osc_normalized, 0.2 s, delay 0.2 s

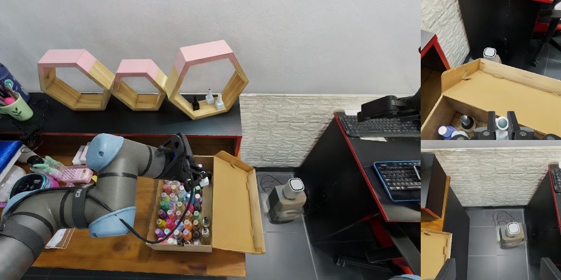R 379 -362 463, 49 1 -87, 0 -100 -1, 88. L 358 35 226, 23 -63 -74, -94 -35 0, 15. Camera 71 -2 791, 59 2 -80, 2 -100 -1

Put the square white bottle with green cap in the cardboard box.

[0.000, 0.000, 0.000, 0.000, 0.000, 0.000, -1.00, -0.084, 0.000, -0.045, 0.000, -0.008, -0.129, 1.00]
